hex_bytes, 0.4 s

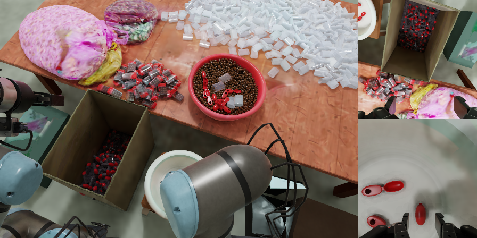R 3 1150 175, 0 100 -1, -39 -1 -92, 44. L -358 607 350, 3 89 45, -100 1 7, 88. Camera 1014, 2 90 44, 100 -2 0

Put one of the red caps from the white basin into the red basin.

7FE8038DF800800800800800800800800800800000
